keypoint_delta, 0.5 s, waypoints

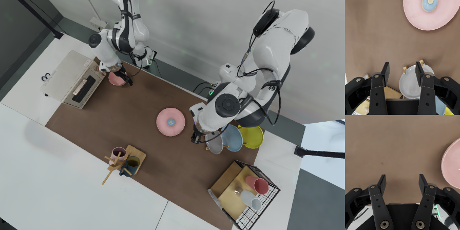R -318 806 420, 11 99 -12, -75 16 65, 63. L 118 657 43, -10 98 -16, 32 19 93, 48. Camera 967, 0 98 22, 100 0 0

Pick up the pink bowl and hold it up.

R352512646494491482529501481 L387523600507502480439489522
